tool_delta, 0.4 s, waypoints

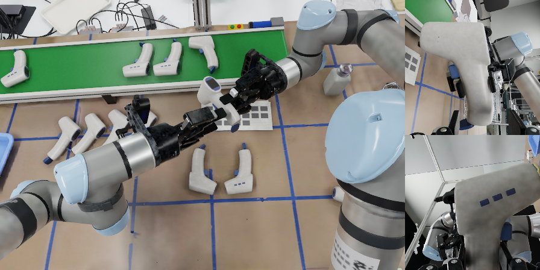R 22 529 306, -81 -19 -56, -12 98 -17, 40. L 4 512 261, 81 30 51, 33 -94 4, 58. Camera 815, -5 91 40, 100 5 0

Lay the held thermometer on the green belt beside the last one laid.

R500501499503500500460 L492498499495500501499
